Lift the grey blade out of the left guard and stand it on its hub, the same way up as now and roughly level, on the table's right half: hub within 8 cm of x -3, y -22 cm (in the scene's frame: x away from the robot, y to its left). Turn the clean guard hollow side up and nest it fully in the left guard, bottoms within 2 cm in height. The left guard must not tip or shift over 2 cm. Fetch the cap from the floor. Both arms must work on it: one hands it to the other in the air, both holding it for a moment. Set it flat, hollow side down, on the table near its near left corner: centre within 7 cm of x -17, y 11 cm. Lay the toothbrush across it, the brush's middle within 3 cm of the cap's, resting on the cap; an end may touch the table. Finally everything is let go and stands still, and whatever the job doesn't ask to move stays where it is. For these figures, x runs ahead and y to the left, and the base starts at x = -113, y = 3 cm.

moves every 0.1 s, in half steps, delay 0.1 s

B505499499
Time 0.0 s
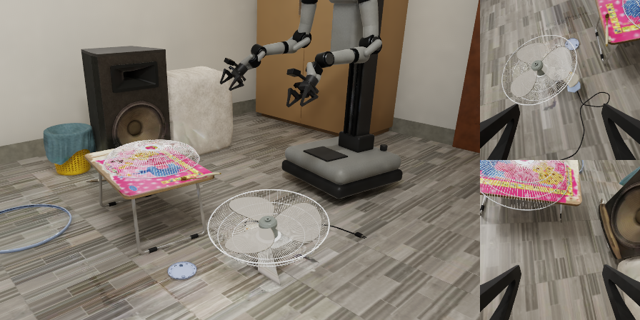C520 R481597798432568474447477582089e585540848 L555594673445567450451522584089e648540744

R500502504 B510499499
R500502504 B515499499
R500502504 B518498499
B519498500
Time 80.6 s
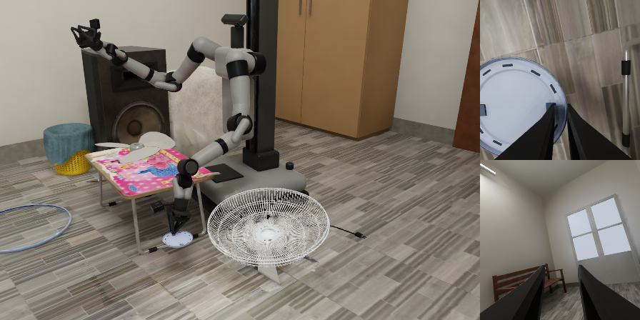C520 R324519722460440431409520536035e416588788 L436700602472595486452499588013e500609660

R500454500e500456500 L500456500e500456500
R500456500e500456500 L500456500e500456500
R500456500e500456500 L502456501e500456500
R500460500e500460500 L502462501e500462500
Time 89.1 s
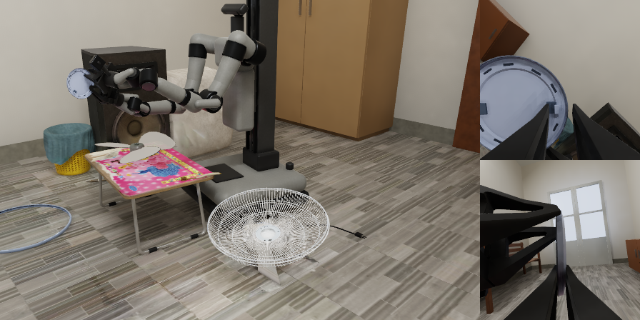C520 R357571650442451434422511561008e440601746 L357558651409487540538432563025e470588670

hold
R493500508 L517494487
R485502514 L534492473
R499512522506500506493 L562498457497504501500
R515524527512498511493 L581508447495506501500
R537538528517496514493 L584540470480516507500
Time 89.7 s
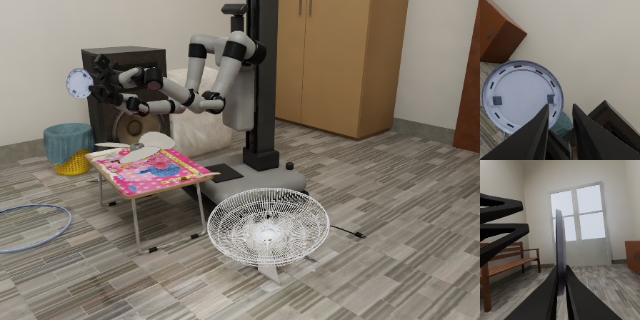C520 R356571653444451433421507561008e440601749 L365557646411486543540433563025e475590667

R551554524523494516493 L581566500468528512500
R556558527525494517493 L574582512464534511500
R556556532526496519493 L569578507464532511500
R556556532526496519493 L564568509464532511500
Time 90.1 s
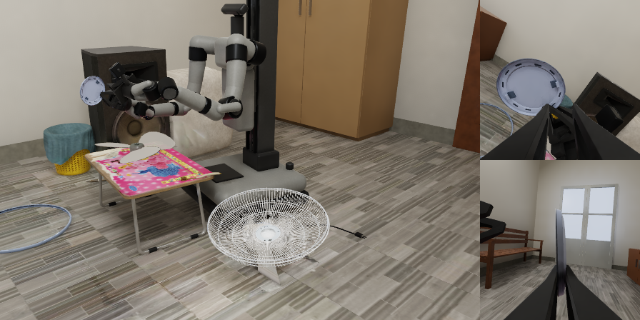C520 R366579657452455425419488558008e441606761 L381568646422488562559451564025e491592657

R555556529527496518493 L559564510464534511500
R551554532525496517493e523512561 L557560509464534514500
R552550530524496518493e522510559 L555558508465532512500
R553552528526494519493 L552554509465532512500
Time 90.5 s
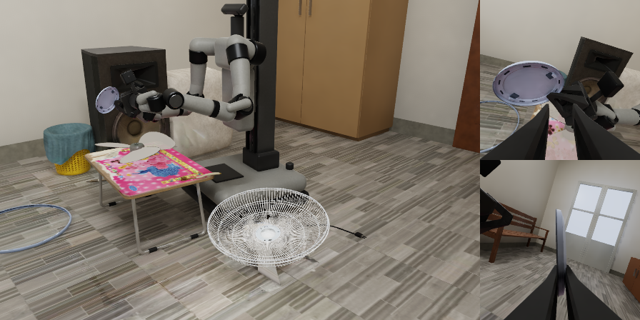C520 R377589663461462416421467552008e444609773 L392579648440499580578475558025e501590650

R553552528526494519493 L550552510464534514500
R553550528526494519493 L548550509464534514500e514464476
R554550526527494518493 L546546508464534514500e511458472
R553548528527494518493 L547538502464534514500
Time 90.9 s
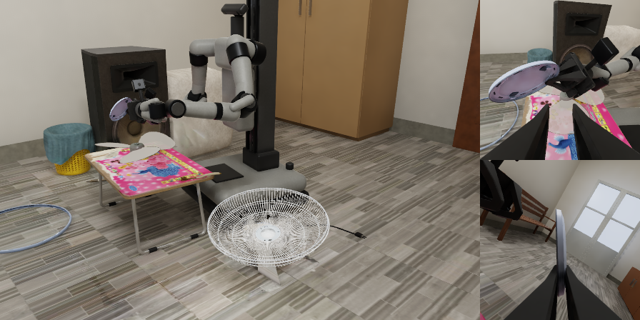C520 R388599669470474408426445540008e446608786 L403593652463517591593499538025e504584646

R553548528524494518493 L545536502463534516500
R551548527524496518493 L543540506463534513505
R551550527526496519493 L546538501464534514505e492402466
R550544529524496518493 L543528493462532518500e484408475
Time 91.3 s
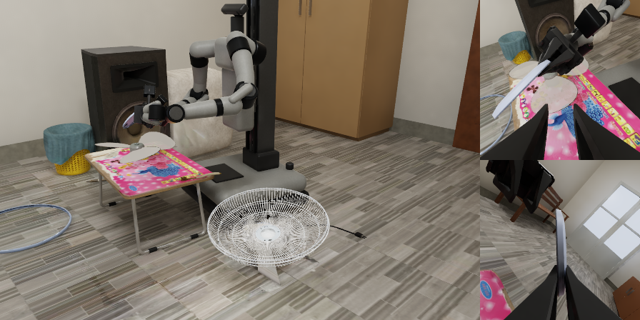C520 R398608673476487404434429525008e448606796 L413604654483537591598516512029e504574641

R549544531524496518493e518488545 L539524492462532518500
R552544530524494518493e520488541 L537526496462532518500
R553548528524494518493 L539534500463534516500
R553548528527494518493 L545542503464534514500
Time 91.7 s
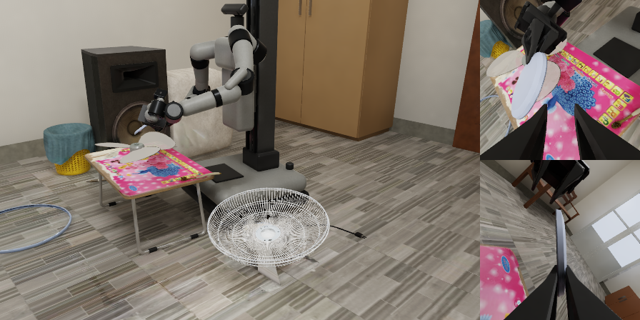C520 R407616679480500402446417511008e450604804 L420610654497558581594528483029e503563639

R556546527525494517493 L545544505464534514500
R557546530524494518493 L546542503463534516500e507466495
R554550531526494519493 L546542508466534515500e508460493
R557548530527494518493 L547542502464534514500
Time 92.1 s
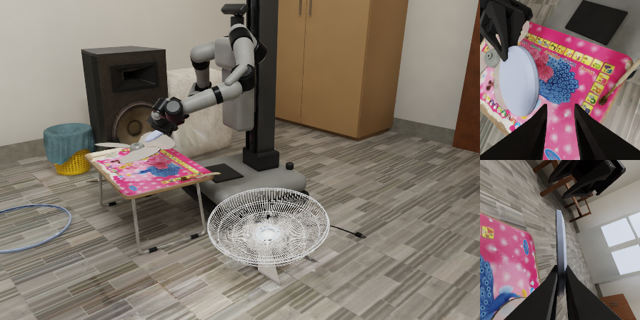C520 R416624683482513402456410496008e452600810 L429620656508575566585529457029e504560638

R558546528525494517493 L542536499464534519500
R559546529524494518493e499472527 L548542504467534518500
R558548531524496518493e496472523 L554552506468532516500
R556546532524494518493 L562558505467532513500
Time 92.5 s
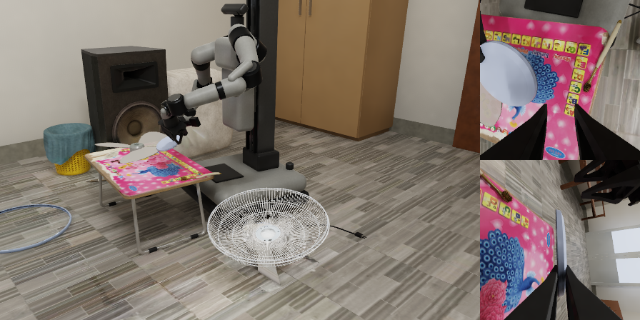C520 R427634689483528406469408478008e453596816 L438629657510590541568524430029e510557637

R549540530523494520493 L562558508467532513500e552500497
R552542530522496515493 L564562509467532513500
R556542527519496511493 L567564508467530513500
R544534523516496512493e499486506 L565562512473526510505
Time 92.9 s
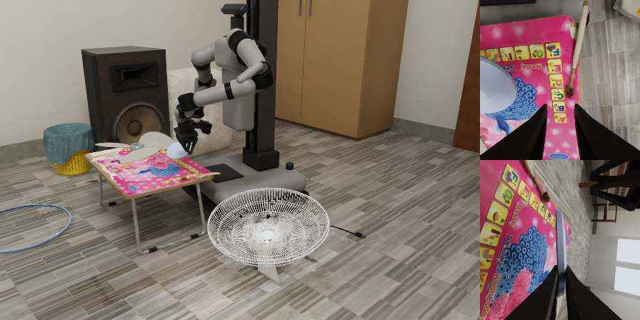C520 R437642694482540410483409463008e454593819 L450641659506599515546510412029e520558637

R539528520515498511493e494486503 L561556510478522510505
R517516514509498508493 L533530503487512506500
R498506508 L514508503
R496498502 L499496497
